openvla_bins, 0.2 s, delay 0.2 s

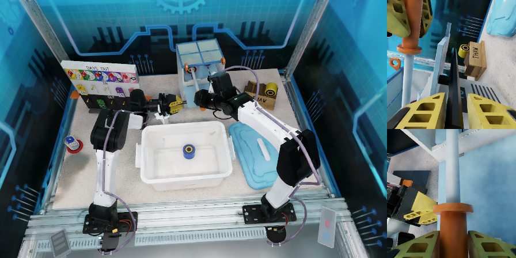R 28 -121 936, -49 -17 85, 85 12 51, 21. L -57 -111 1013, 100 -8 1, 4 69 72, 18. Camera 945, 0 -53 -85

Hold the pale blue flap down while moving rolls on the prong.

128 124 121 127 129 127 0 128 128 128 128 128 128 46
